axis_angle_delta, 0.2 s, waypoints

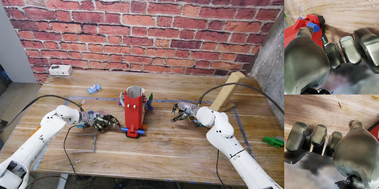R 623 -152 69, -1 53 -85, -97 19 13, 33, tips -1 -139 246, 1 -180 247, 12 -136 156, 36 -137 150, 50 -146 133. L 558 137 50, -39 -86 -33, 65 -1 -76, 27, tips -41 152 228, -39 189 225, -16 150 130, 6 152 125, 21 163 111. Camera 35 -25 880, 68 4 -74, 7 -100 0

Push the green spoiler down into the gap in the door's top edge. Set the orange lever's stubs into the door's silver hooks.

right position: 0.2 -2.5 0.1; rotation: -0.86 0.16 -0.49 2.7; gripper: 3.5; thumb: 0.0 0.0 0.0; index: 0.0 0.0 0.0; middle: 0.0 0.0 0.0; ring: 0.0 0.0 0.0
left position: 1.5 2.4 0.7; rotation: 0.64 -0.11 0.76 3.6; gripper: 3.0; thumb: 0.0 0.0 0.0; index: 0.0 0.0 0.0; middle: 0.0 0.0 0.0; ring: 0.0 0.0 0.0
